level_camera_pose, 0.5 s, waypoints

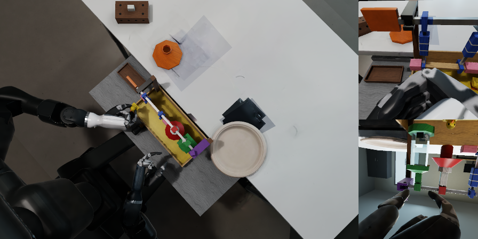R -57 979 -41, 84 17 51, -53 7 85, 32, tips -13 84 178, -16 135 188, -23 87 125, -40 84 125, -57 84 116. L -173 1030 144, 58 51 64, 73 3 -68, 18, tips 21 99 169, 22 144 174, 26 104 118, 46 107 114, 62 108 107. Camera 1102, 0 100 10, 100 0 0
R486745240584517551447507585032t500500500i500500500m500500500r500500500l500500500 L457758286558551564573503432018t500500500i500500500m500500500r500500500l500500500

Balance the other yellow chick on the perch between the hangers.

R486745240584517551447507585035i500499500 L472753282559550563573500432000
